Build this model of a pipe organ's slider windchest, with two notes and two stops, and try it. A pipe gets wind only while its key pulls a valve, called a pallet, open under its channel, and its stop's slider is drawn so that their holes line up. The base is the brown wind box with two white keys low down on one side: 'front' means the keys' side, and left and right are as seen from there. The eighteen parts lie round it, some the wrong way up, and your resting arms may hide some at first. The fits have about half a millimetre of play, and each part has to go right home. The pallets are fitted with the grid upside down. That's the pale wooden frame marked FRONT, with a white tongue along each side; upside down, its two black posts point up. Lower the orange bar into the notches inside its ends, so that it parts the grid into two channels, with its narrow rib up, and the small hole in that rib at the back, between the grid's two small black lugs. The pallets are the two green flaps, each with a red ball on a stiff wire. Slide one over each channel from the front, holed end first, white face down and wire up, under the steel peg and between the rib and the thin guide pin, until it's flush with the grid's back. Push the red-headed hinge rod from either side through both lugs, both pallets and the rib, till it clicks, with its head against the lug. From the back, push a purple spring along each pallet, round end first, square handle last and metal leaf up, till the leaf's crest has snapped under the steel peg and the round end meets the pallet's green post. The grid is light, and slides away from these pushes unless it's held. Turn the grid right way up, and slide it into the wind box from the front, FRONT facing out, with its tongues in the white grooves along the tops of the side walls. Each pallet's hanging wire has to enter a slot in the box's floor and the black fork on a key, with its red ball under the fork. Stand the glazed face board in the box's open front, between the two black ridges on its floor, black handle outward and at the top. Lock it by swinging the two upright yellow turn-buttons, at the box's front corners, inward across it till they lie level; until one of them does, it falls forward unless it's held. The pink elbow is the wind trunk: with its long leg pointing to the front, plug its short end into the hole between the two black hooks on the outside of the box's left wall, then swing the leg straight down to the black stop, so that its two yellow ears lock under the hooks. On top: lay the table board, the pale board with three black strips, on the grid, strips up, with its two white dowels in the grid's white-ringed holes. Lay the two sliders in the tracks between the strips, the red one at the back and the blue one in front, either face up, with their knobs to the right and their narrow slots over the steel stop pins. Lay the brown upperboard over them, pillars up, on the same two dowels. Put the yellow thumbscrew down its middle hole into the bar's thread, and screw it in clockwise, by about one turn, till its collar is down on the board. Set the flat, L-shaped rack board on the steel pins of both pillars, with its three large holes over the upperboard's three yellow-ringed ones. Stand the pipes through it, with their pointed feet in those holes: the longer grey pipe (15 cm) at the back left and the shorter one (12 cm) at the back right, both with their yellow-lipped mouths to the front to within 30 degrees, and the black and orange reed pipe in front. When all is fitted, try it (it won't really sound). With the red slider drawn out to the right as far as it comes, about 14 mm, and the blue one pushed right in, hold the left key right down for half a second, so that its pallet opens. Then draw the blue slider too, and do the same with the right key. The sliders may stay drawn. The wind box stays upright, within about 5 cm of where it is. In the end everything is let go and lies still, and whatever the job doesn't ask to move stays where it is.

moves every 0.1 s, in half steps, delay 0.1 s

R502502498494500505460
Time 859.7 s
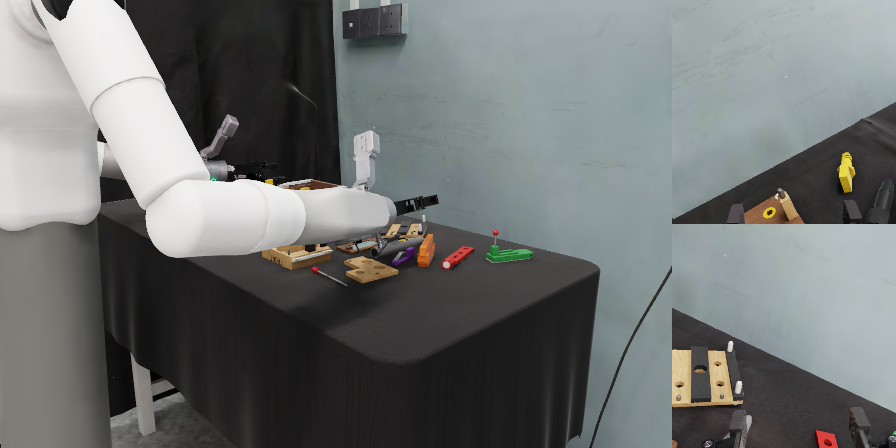C515 R539563520555510583580465451071e458537402 L463564613591510541537532413070e333537552

R504504498487500509460
R508500495474500521468
R510500495465500530487
R512490495457500533495
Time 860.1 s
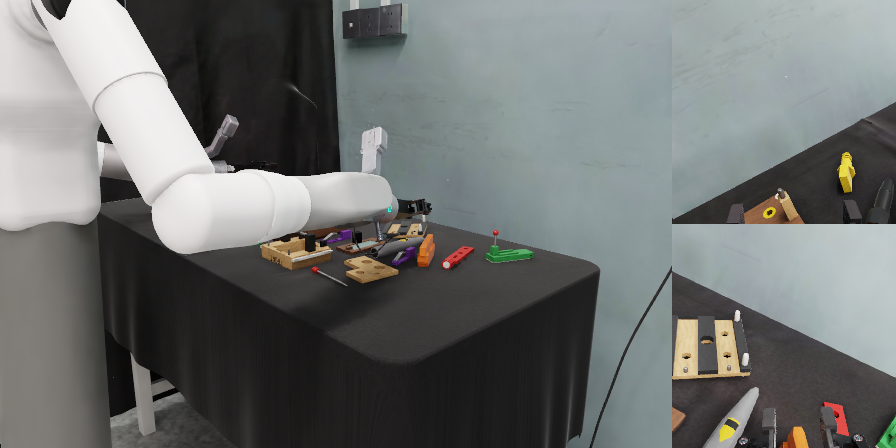C515 R540567518552535578585470457027e463534403 L463564613591510541537532413070e333537552

R512492495450500537500
R514484497450500539500
R518482496450502539500
R520484496450502537500
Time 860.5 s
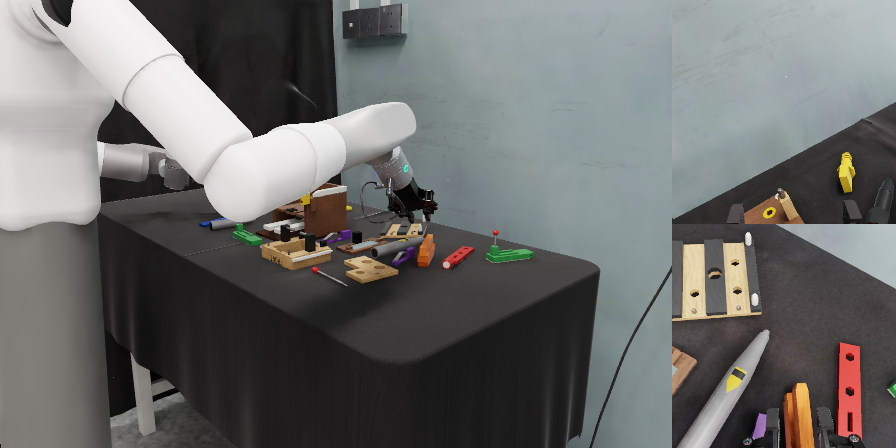C515 R541569515534576555592484466026e476523413 L463564613591510541537532413070e333537552

R518486498450500537500
R520490498457502531500
R522494498462502524500
R514504501472500519500
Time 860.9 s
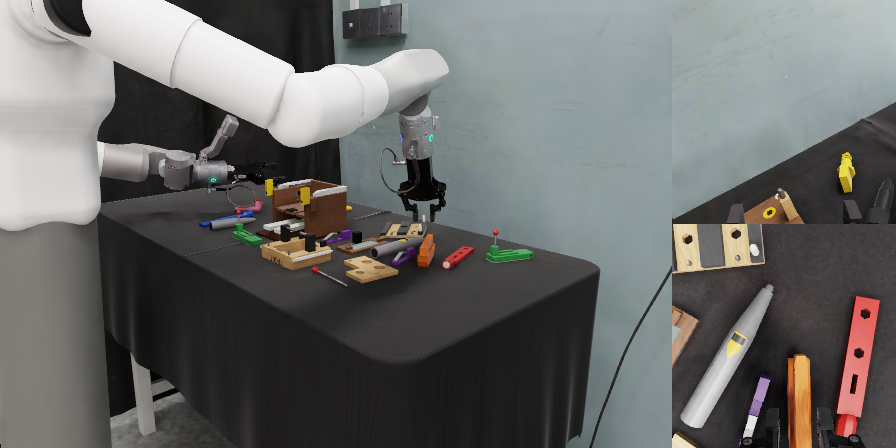C515 R542569514514594531595496469026e487508429 L463564613591510541537532413070e333537552

R514506501481502510500
R508504499490502505500
hold
hold
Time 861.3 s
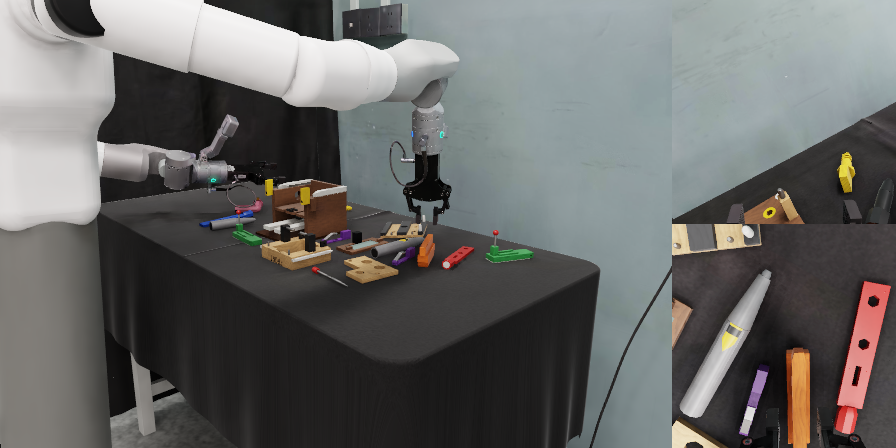C515 R543570514506598519595500468026e489499442 L463564613591510541537532413070e333537552

hold
hold
R500516504
R503530506
R500540504
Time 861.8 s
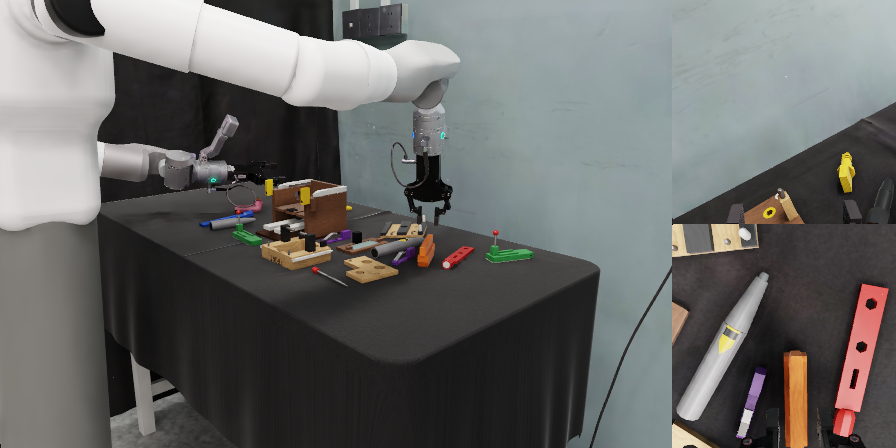C515 R544572515507598520595500469026e488500443 L463564613591510541537532413070e333537552

R500538504
R500530504
R500524502
R502520502
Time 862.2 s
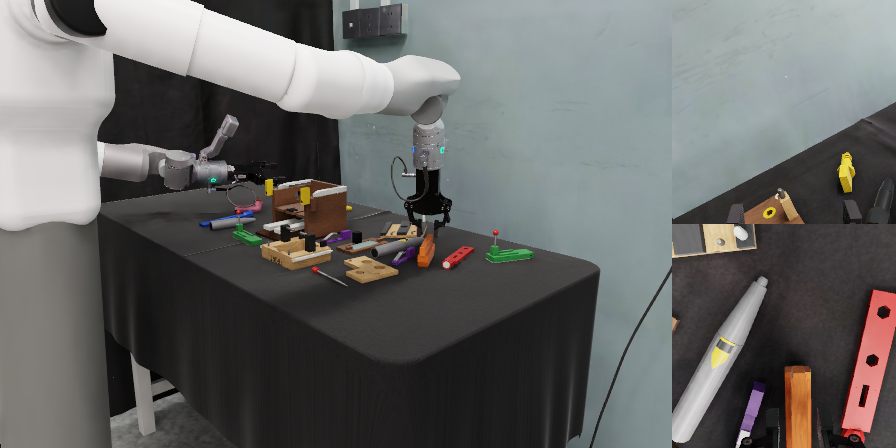C515 R544579516506598520595500469026e486502447 L463564613591510541537532413070e333537552

R500520502
R500514500
R500514500
R500514500
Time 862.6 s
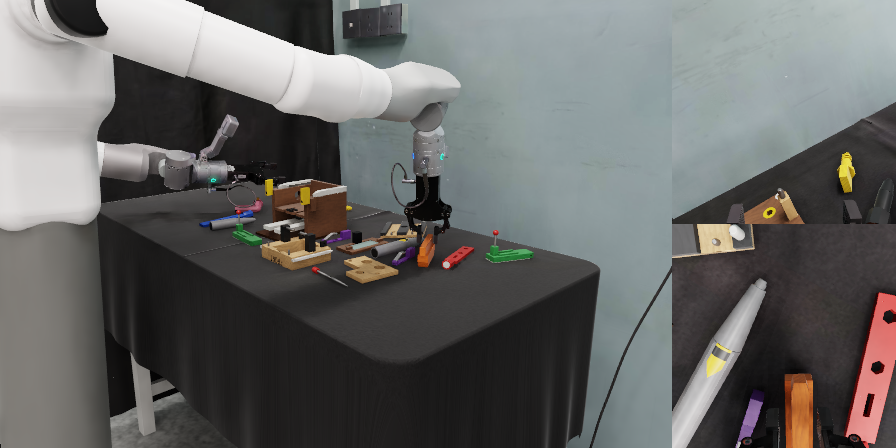C515 R544581516506598519595500469026e485503449 L463564613591510541537532413070e333537552

R500516502
R500512500
R500506498500502498475
R500502498500502498475
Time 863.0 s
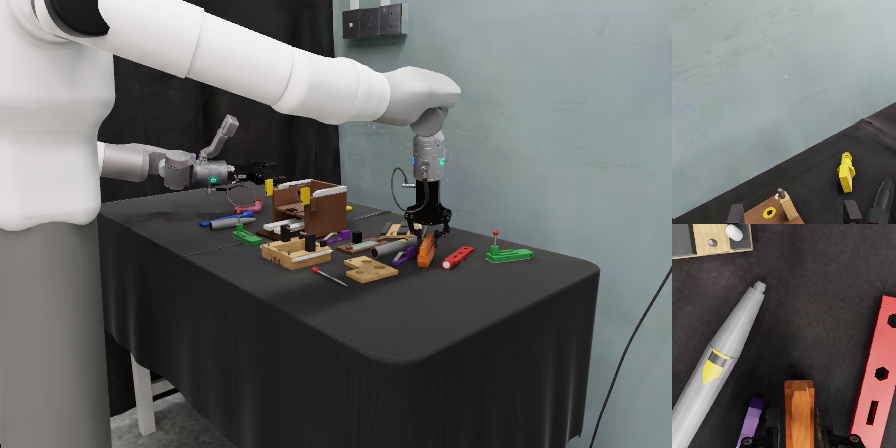C515 R544583517507598519595499468015e485503450 L463564613591510541537532413070e333537552

R498502498500500502486
R500502498500500502490
R500502498500500500490
R500502500500500500490
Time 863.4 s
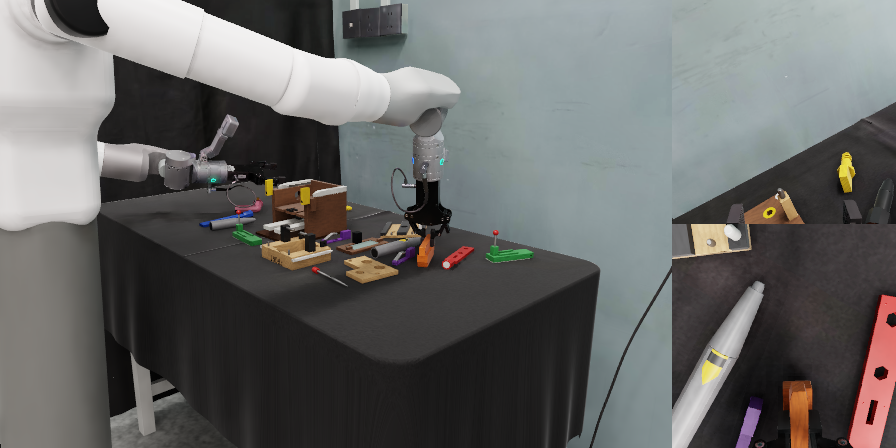C515 R544583517507598519595499468011e485503450 L463564613591510541537532413070e333537552

hold
hold
hold
hold
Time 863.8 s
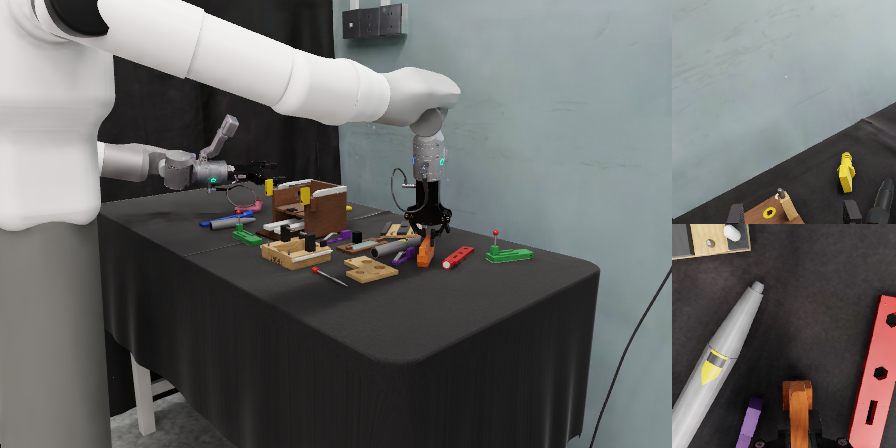C515 R544583517507598520595500468011e485503449 L463564613591510541537532413070e332537552

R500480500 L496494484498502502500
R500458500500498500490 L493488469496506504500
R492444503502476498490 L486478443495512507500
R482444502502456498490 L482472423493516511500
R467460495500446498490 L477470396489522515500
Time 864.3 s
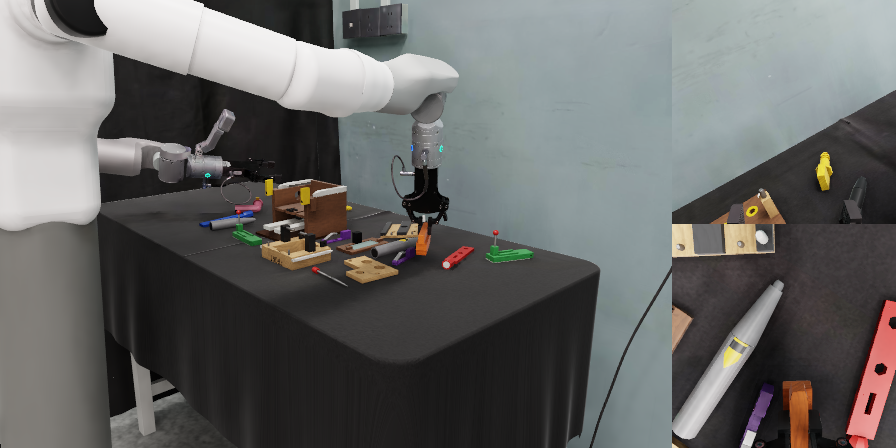C515 R542576517504598521598501479011e487500446 L461562604592515536530530410070e327535553

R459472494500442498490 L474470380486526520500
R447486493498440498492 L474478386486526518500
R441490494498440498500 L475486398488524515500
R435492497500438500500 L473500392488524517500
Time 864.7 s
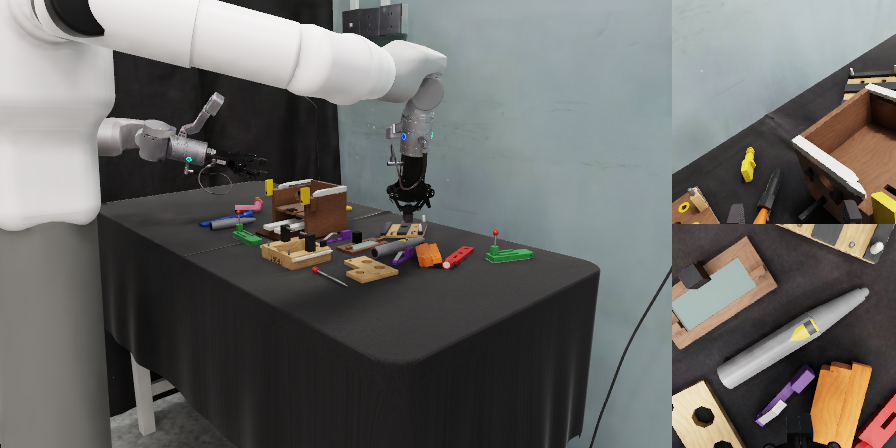C515 R530571517494598520596500527000e490496439 L456557580594531515508522403070e316529554

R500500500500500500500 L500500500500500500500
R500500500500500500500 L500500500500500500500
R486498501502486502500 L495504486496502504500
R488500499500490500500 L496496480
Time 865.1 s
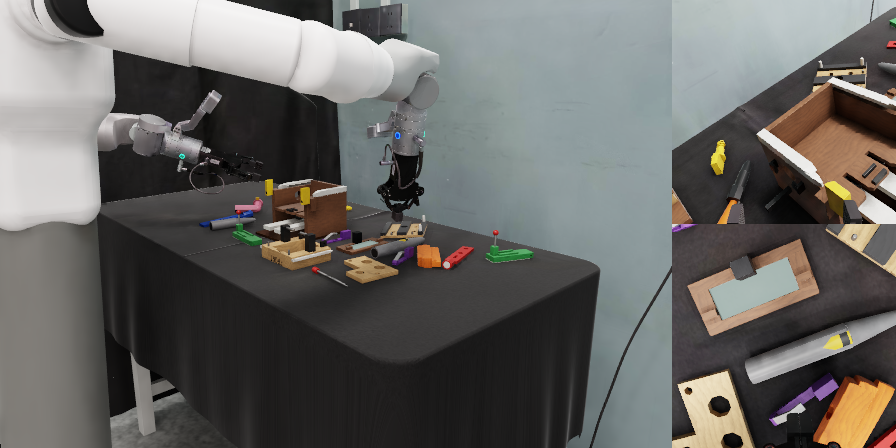C515 R526571517491598520592500538000e491496438 L454557574593534511504520402070e314527555

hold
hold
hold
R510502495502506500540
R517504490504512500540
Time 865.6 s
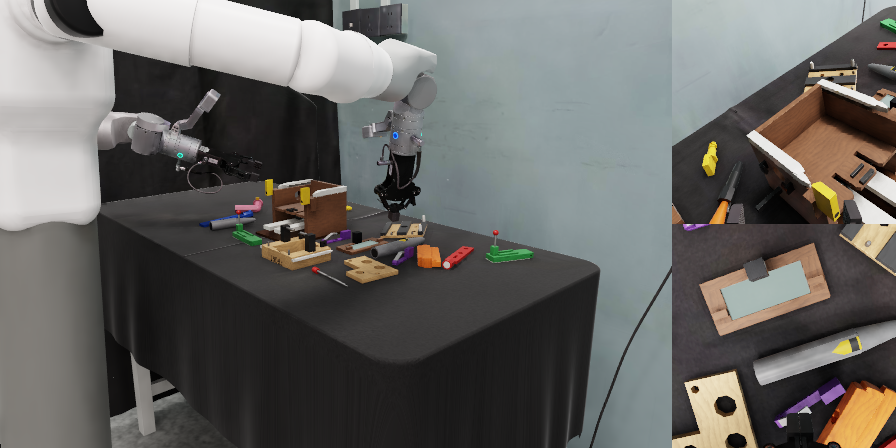C515 R527571517492598520593500538004e491496437 L454557574593534511504520402070e314527555

R528506483510524501540
R540508478514534503522
R551506467516542502509e501510450
R556502462518546502500e498512444
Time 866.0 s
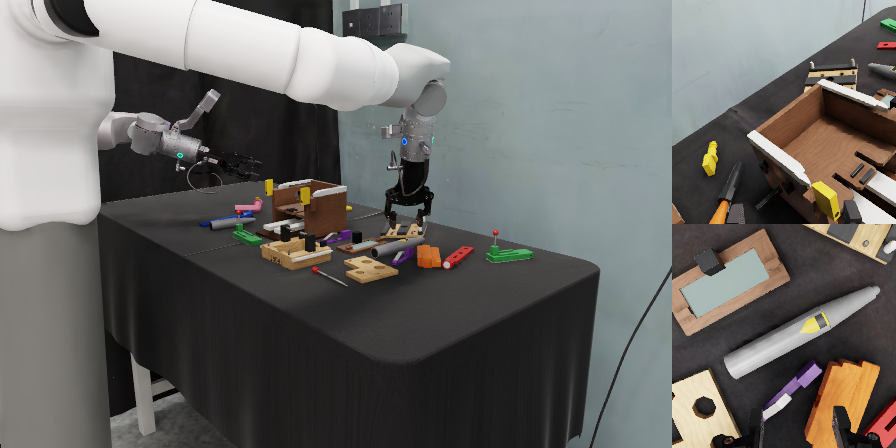C515 R534572513496596529598498519049e491499431 L454557574593534511504520402070e314527555

R549504467514538503500
R534512478512530503500
R517520494508520501500
R510526499504514502500
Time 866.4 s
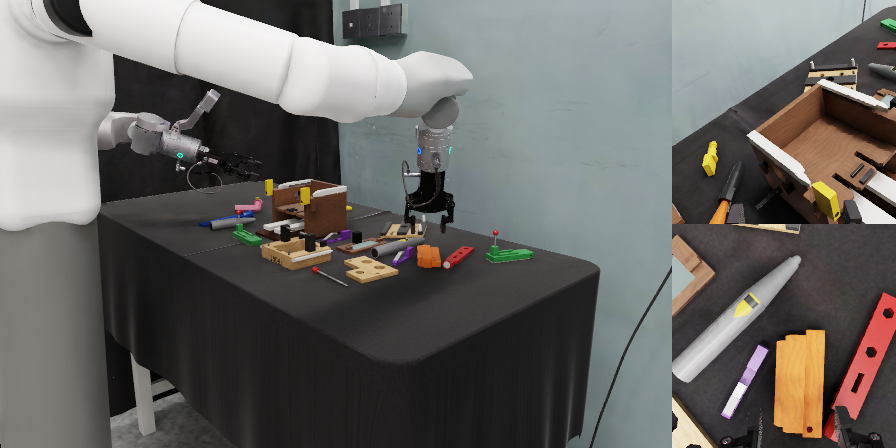C515 R543574508505592538600498493050e490502423 L454557574593534511504520402070e314527555

R502516504502506502500
R498504502
hold
hold
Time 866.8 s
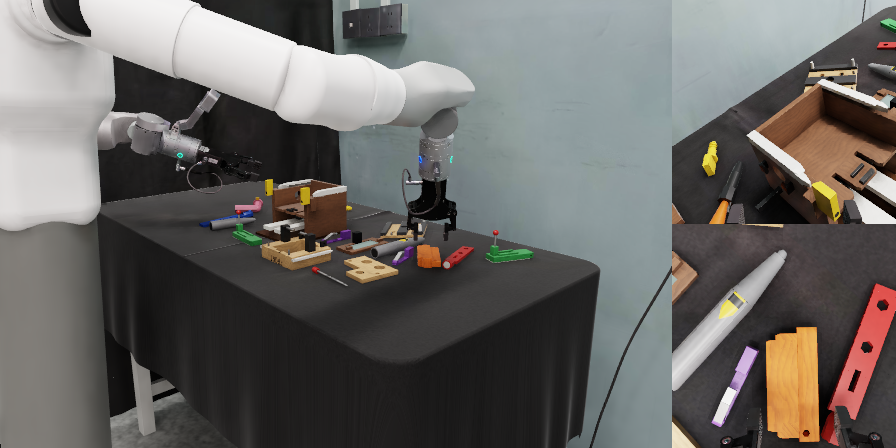C515 R544576508506592539599499489050e489504424 L454557574593534511504520402070e314527555

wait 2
R499514508
R499528512
R498538516502500502500
R497536514
R499532512
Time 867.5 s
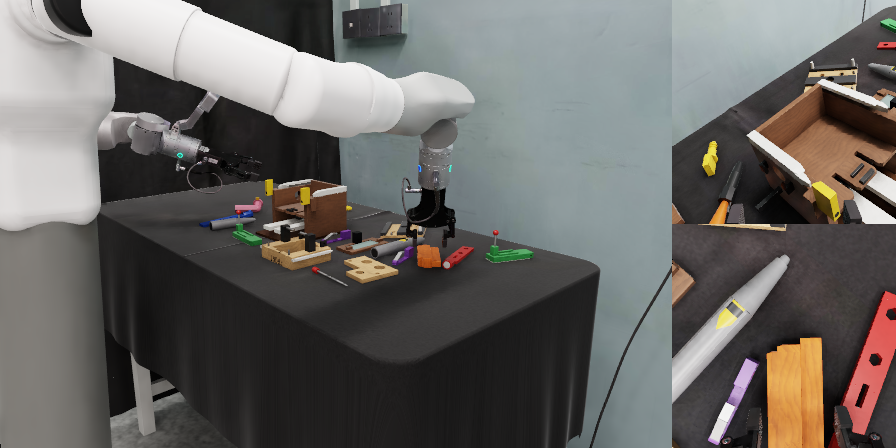C515 R544581510505591540599499489050e489506426 L454557574593534511504520402070e314527555

R499524510
R501520508
R500518504
R500512502
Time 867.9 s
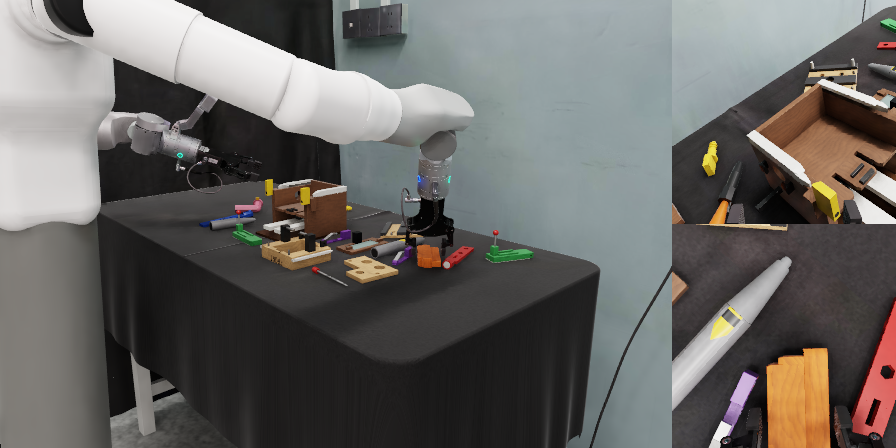C515 R544586512505591541599500489050e488507430 L454557574593534511504520402070e314527555

R500512502
R500514504
R500514504
R500510502
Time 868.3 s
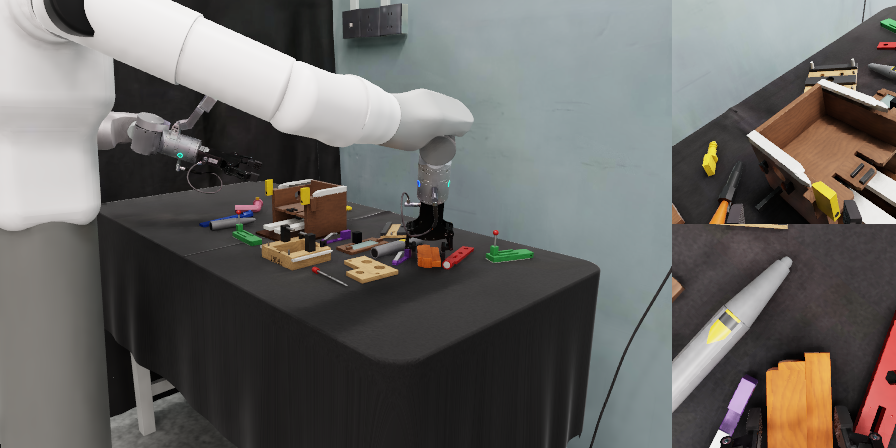C515 R544588513505591541599500489050e487508431 L454557574593534511504520402070e314527555

R500508502
R500506502500500500460
R500504500500500500460
R500504500498500498460
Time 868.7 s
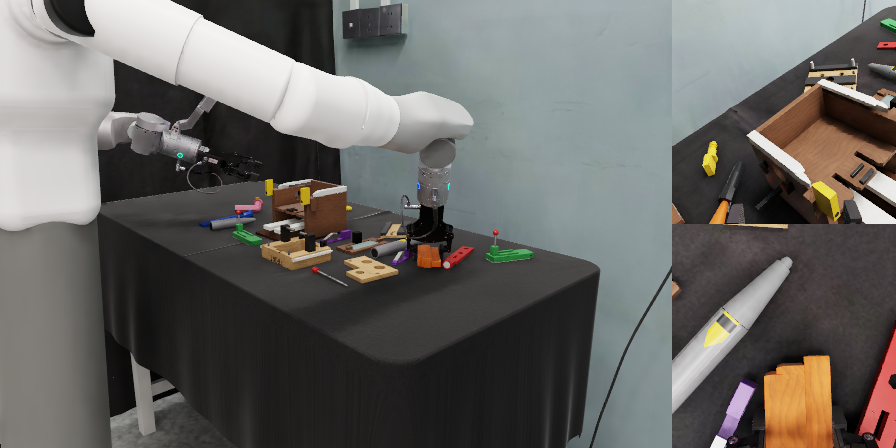C515 R544589513505591541599500489043e487508432 L454557574593534511504520402070e314527555

R500504500498500498460
R500504500500500500460
hold
hold
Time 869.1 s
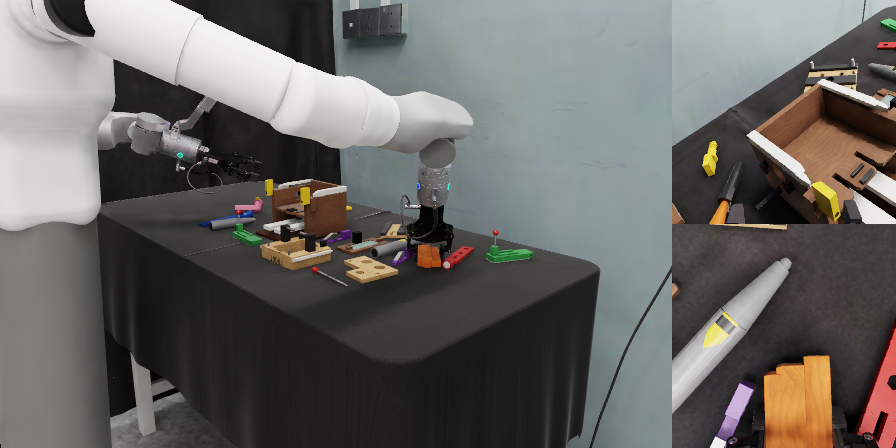C515 R544589514505591541599500489043e487508432 L454557574593534511504520402070e314527555

hold
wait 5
R498482500 L502496496508506501460
R498460502502498500490 L503492494514512501460
R493436509509486487490 L509480487526522499467
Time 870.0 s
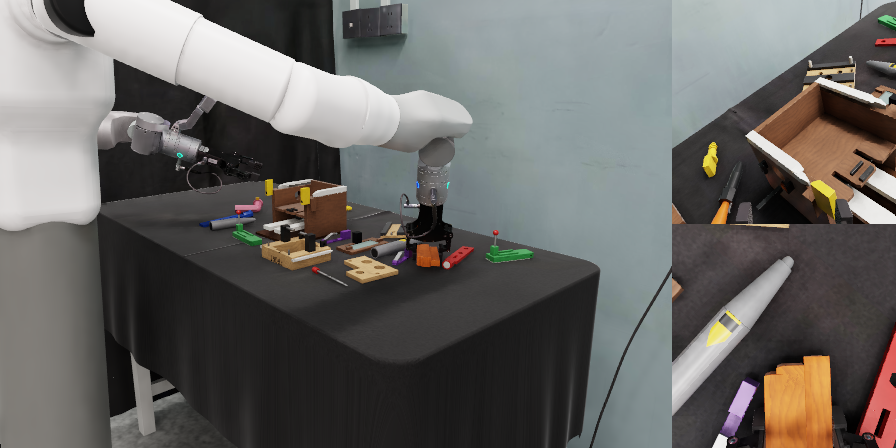C515 R543586513504591541599500489043e487508429 L454556573594534509500525403040e314525557

R487428513515476474490 L512476485536530502485
R468436521519466466490 L514472484544536501495
R452448525520462464490 L515470486550540501500
R441456530520460462490 L513470487553542503500
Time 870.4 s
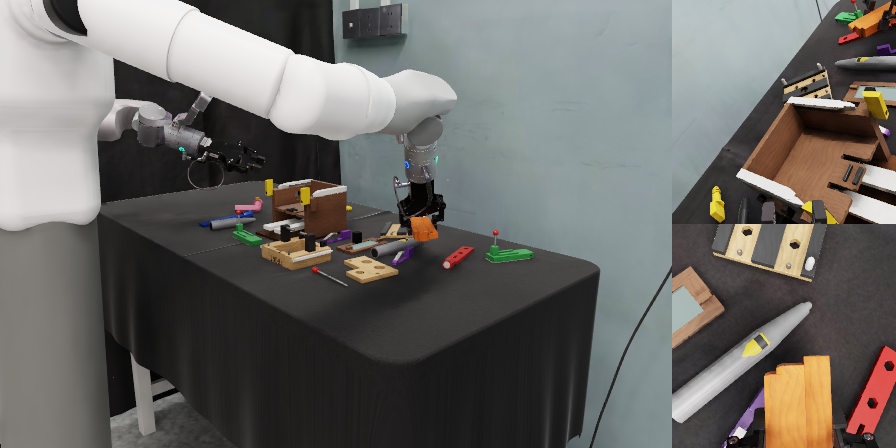C515 R538572519514582555597477510043e488506417 L457551569594535495476553419026e316520564

R439460528520460462490 L513466487554542500500
R435462531520460462490 L515464488554542500500
R435464531520460462490 L513466487552542501500
R433466533520460464490 L515460488552542501500
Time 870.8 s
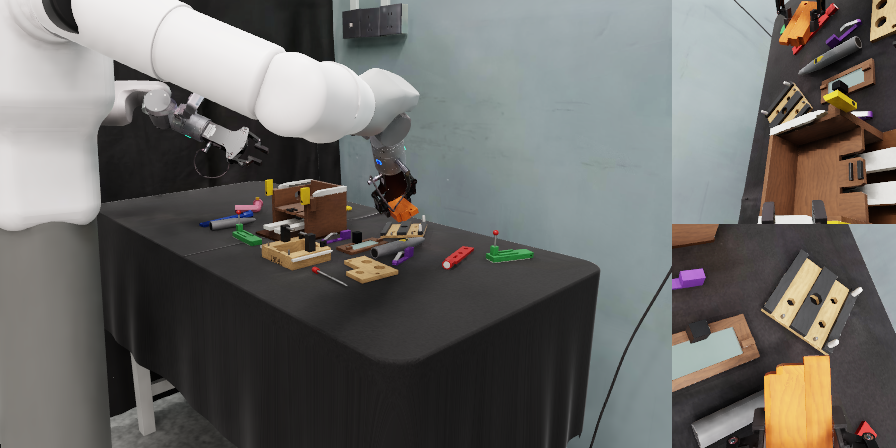C515 R525564526517568572580448531043e486506407 L459545565589540480455578456026e321515571

R435466533518462464490 L515460486552540501500
R435464533518462462490 L515456486554540498500
R435462533520460462490 L514456482554542500500
R437462533520460462490 L514454484552542501500
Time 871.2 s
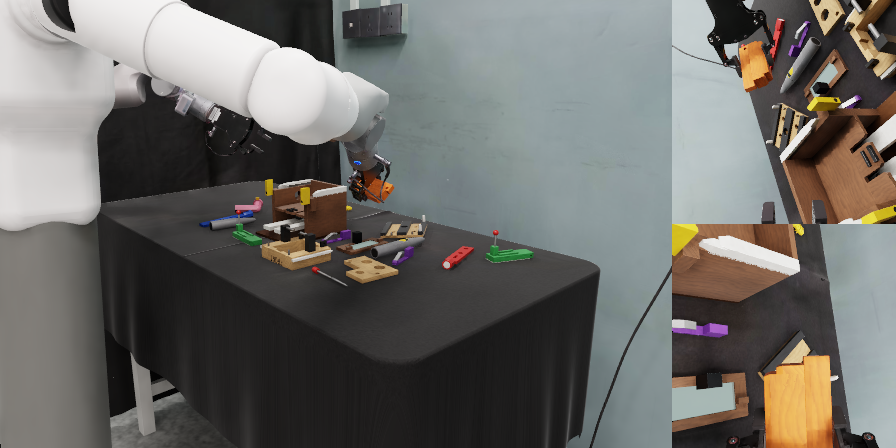C515 R512555533511552585551424540043e485505403 L461538562581552472447585504026e328511576

R439462532520460462490 L516450484552544499500
R439460532520460464490 L516452484552544499500
R441458534520462464490 L516452482552542499500
R441456534522462462490 L516452482554542498500
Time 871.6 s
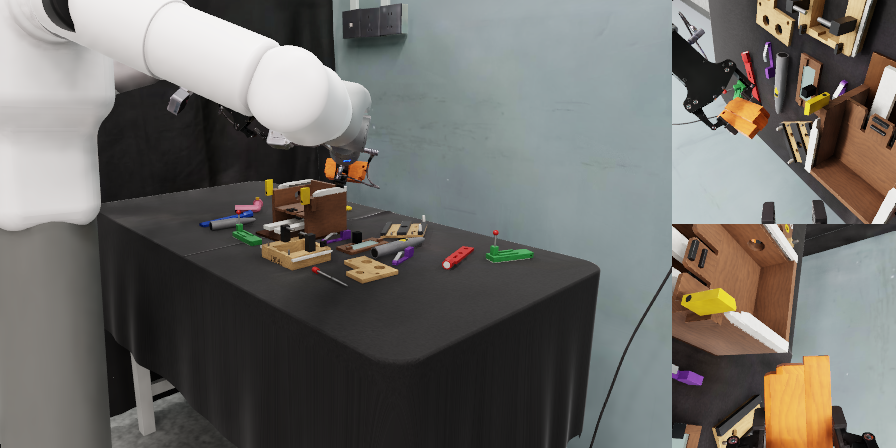C515 R499547540497537593515408537043e485505403 L462530558571564470455574551026e339508580

R441456534522462462490 L516452482554542498500
R443456534520462464490 L516454482552542501500
R443452536520462464490 L516456482554544500500
R453456531519468468490e505508532 L520464484554544498500
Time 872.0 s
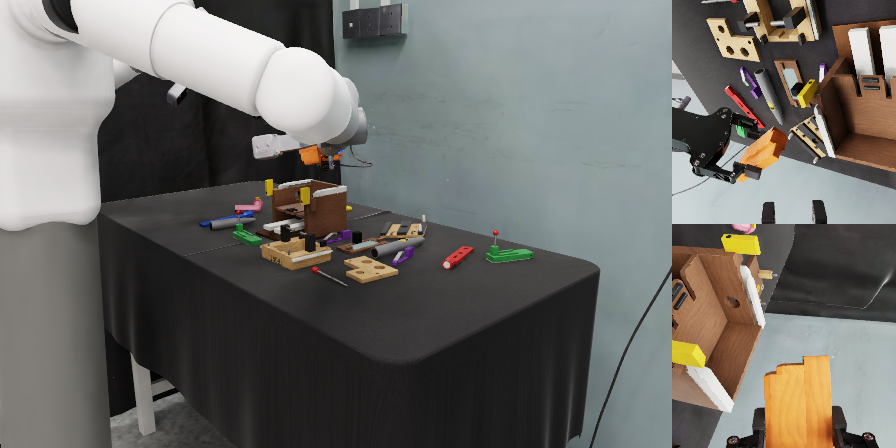C515 R488540546481527594484404524043e486505407 L464523555562574475473550582026e350503583

R459462528515474474490e503508530 L522472484552542499500e558442512
R470468521512482483490 L522488484544536501500e547446509
R476474517509488487490 L521500490538530502500
R489484509503494494490 L521510492526520501500
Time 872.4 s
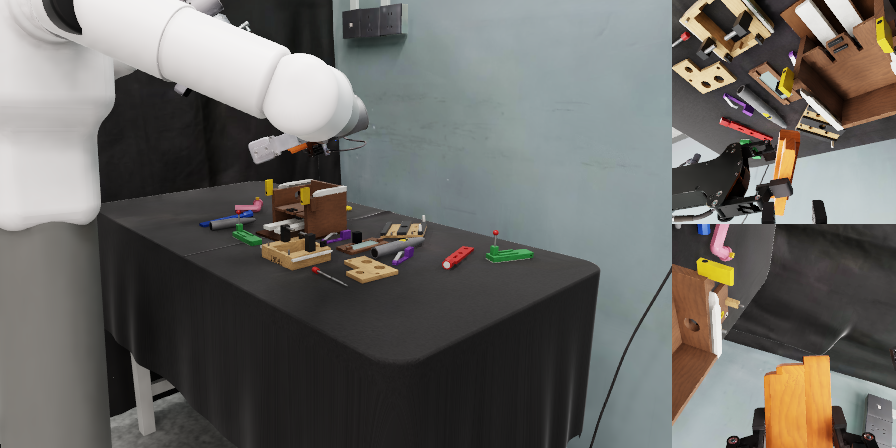C515 R480533550469522592464407510043e487506412 L469520553556582487502514599026e362494585

R494492505 L517516490516514500500
R500496502 L508510497508506499500
R500496502
R500496502
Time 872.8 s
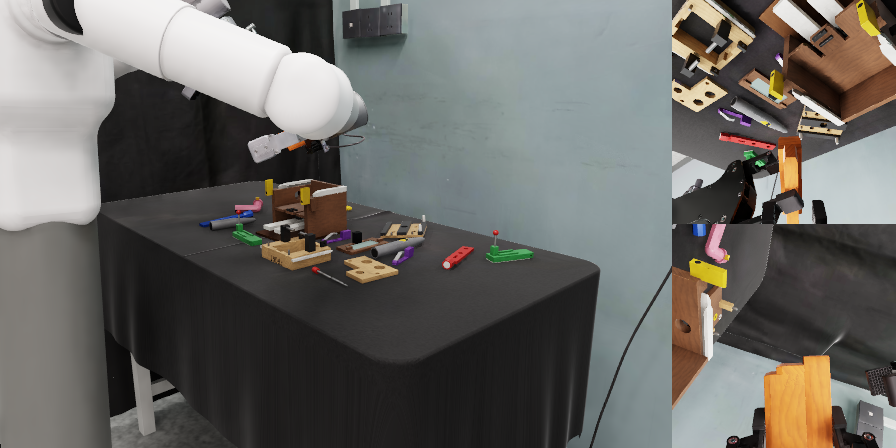C515 R479533551468522592463408510043e487506413 L471522551555583489507508599026e365492585

hold
hold
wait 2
L512512497
L522522496
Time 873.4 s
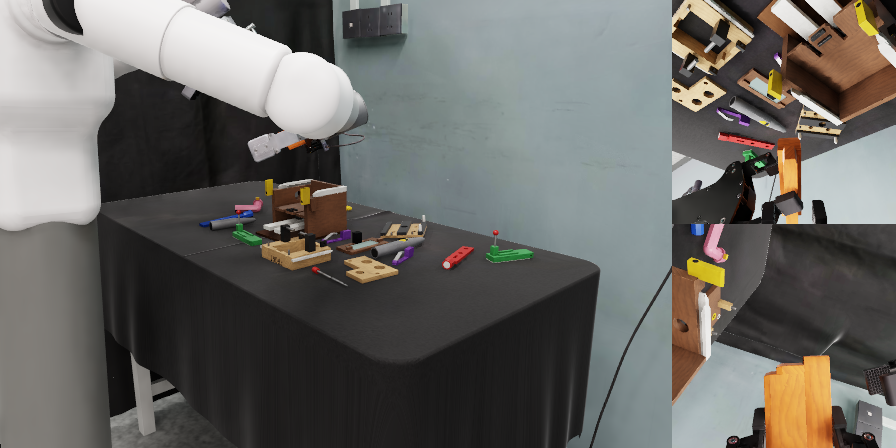C515 R479532551468522592463407509043e487506413 L472522552556582491507507600026e365492585

L523530490e514496497
L519528492496500502500e510484501
L514522499
L514518501
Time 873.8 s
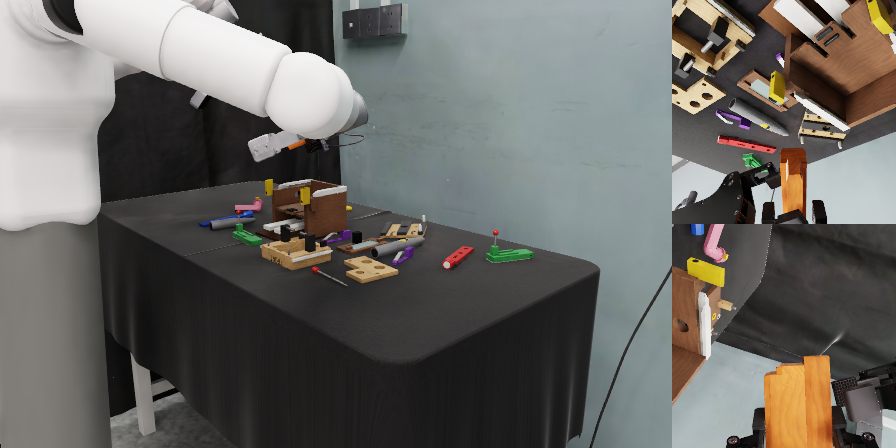C515 R479532551468522592463408509043e487506413 L475527551555583489507508599026e368492584

L512516497
L510516495e501472506
L506512495e497458510
L505508508
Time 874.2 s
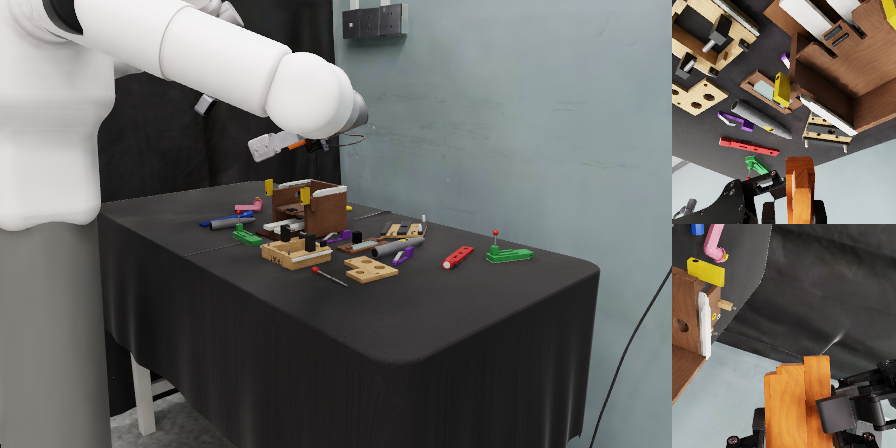C515 R479532551468522592463408509043e487506413 L477530549555583488508509599026e369490584

L507510505
L508512499
L506510497500500500474e502480502
L502506498500500500474e498478504
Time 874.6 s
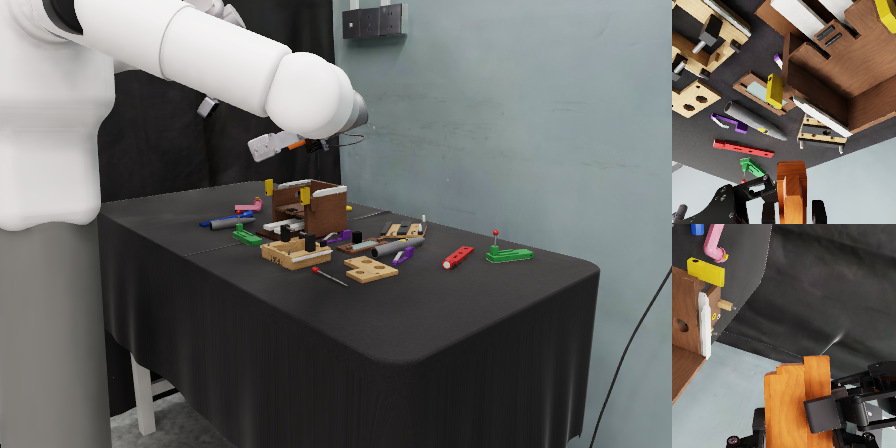C515 R479532551468522592463408510043e487506413 L479532550555583489507508599019e369488585

L498500500500500500482
L500498500500500500482
L500500500500500500481
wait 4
L500500500500500500514
L500500500500500500507
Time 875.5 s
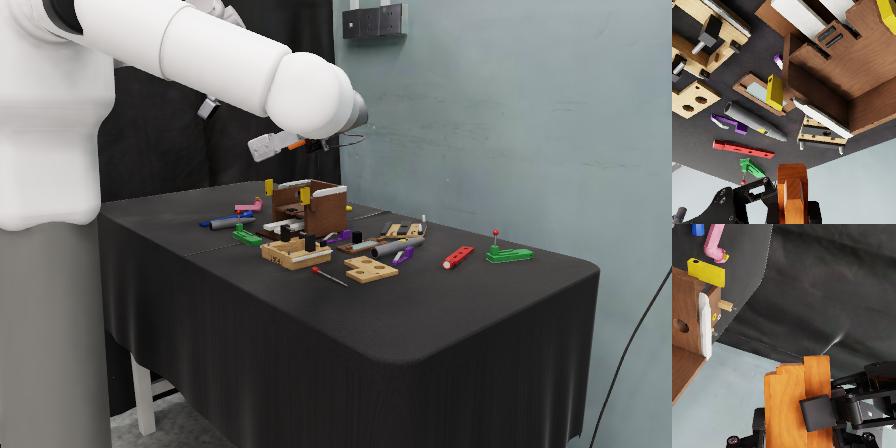C515 R479532551468522592463407510043e487506413 L479532550555583489507508599020e369485585

L498498500500500500505
L496496500e496468504
L498496502500500500474e496468504
L499496506502500500474
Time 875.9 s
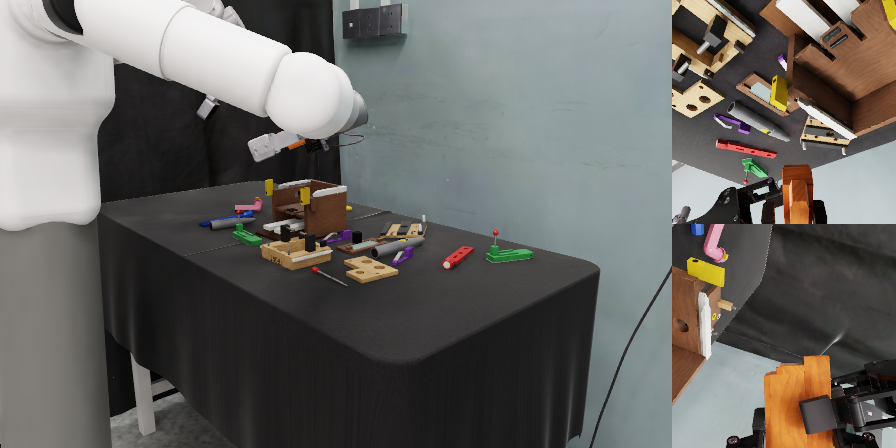C515 R479532551468522592463407509043e487506413 L478532550555583489507509599023e369483585

L500498500500500500481
L500498500500500500481
L500498500500500500481
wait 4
L500500500500500500514
L500500500500500500513
L498496500500500500511
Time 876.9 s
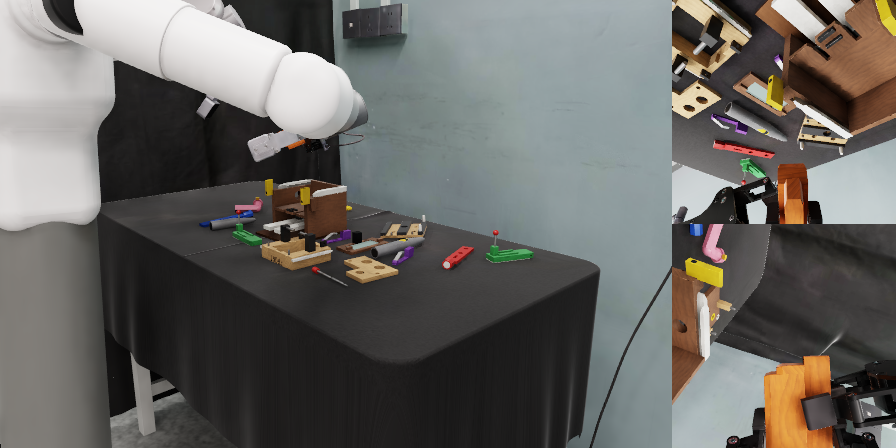C515 R479532551468522592463408509043e487506413 L478532550555583489507508599025e368481586

L496494500e496474502
L496496502e498474502
L499500506
L498504502
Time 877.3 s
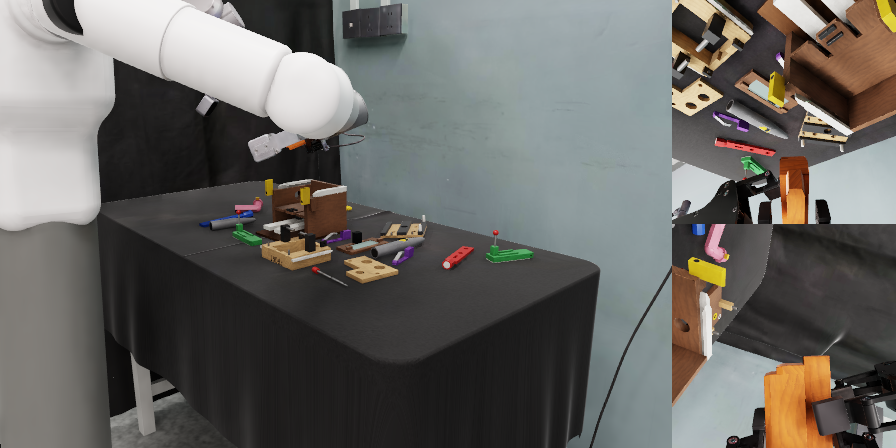C515 R479532551468522592463408510043e487506413 L478530550555583489507508599031e368478586

hold
hold
L498502502500500500494
L496502500500500500494
L494504501
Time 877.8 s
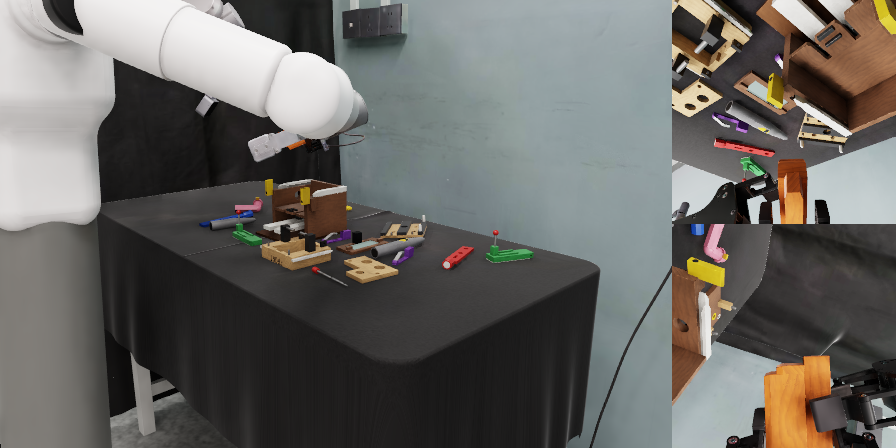C515 R479532551468522592463407509043e487506413 L478531550555583489507508599027e367478586

L492506501
L494504501500500500474e494486503
L498502500500500500474e498484500
L500498502502500500485
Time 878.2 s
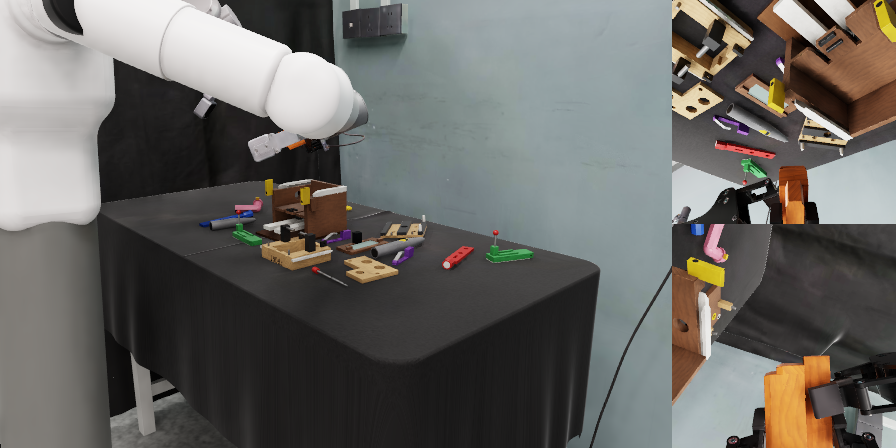C515 R479532551468522592463407509043e487506413 L477532550555583489507508599011e367477586

L500500500502500500490
L500500500500500500490
L500500500500500500490
hold
